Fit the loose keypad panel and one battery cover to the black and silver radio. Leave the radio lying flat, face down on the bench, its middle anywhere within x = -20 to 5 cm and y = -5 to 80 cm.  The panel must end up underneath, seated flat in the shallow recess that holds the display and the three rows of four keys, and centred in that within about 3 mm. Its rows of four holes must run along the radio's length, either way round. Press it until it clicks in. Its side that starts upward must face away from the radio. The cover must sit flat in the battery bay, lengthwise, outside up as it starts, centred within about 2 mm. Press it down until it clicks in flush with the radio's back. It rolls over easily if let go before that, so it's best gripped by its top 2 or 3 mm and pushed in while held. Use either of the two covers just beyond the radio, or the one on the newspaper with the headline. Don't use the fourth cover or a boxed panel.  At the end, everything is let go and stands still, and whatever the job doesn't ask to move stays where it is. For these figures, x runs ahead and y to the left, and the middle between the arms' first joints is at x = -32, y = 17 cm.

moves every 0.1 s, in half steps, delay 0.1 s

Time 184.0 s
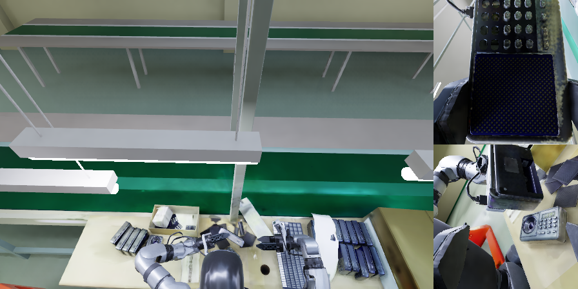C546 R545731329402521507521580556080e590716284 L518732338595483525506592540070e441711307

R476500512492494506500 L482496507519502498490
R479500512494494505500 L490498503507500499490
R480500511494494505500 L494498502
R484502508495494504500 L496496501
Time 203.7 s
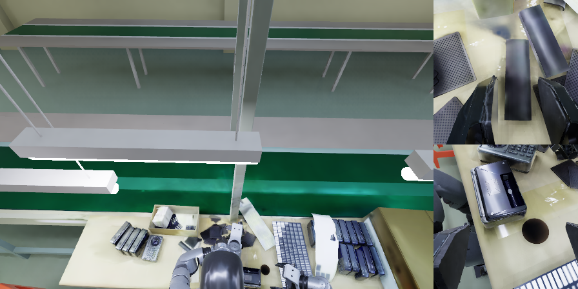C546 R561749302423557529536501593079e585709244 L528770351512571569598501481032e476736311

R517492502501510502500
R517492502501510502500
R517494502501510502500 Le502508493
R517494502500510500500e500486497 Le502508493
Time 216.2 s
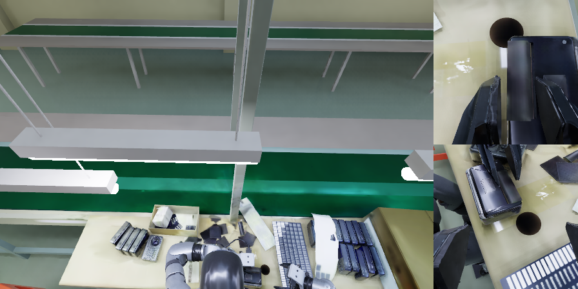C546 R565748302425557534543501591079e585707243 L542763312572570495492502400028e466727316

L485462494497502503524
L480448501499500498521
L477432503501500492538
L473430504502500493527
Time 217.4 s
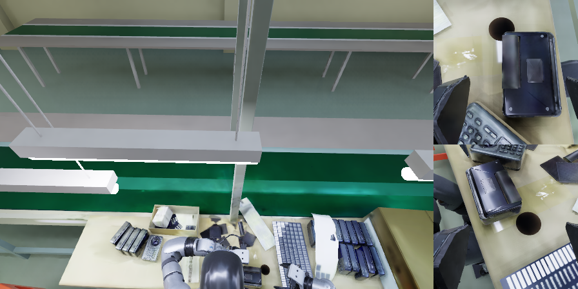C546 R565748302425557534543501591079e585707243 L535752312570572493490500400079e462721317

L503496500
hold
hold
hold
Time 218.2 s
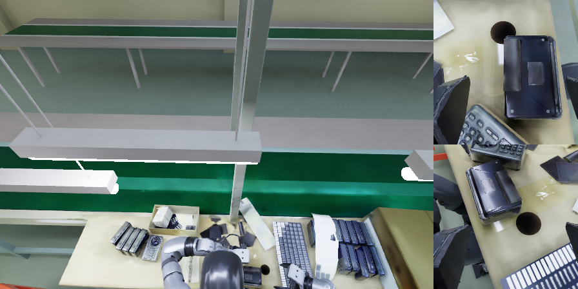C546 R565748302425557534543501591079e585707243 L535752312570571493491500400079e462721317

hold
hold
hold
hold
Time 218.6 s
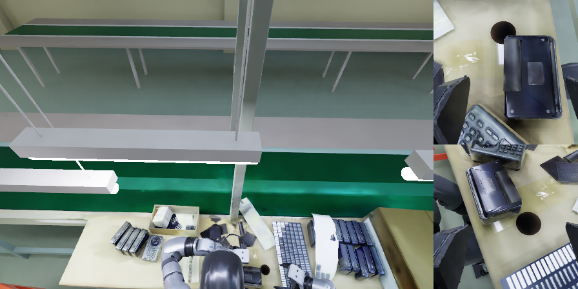C546 R565748302425557534543501591079e585707243 L535752312570571493491500400079e462721317

hold
hold
hold
hold
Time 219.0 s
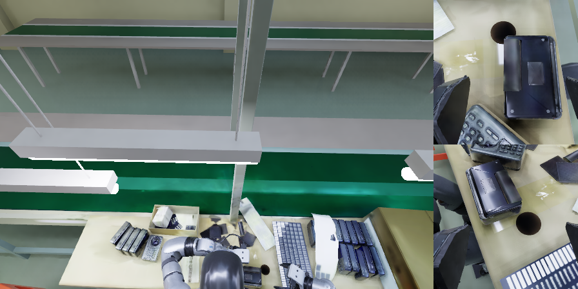C546 R565748302425557534543501591079e585707243 L535752312570571493491500400079e462721317

done
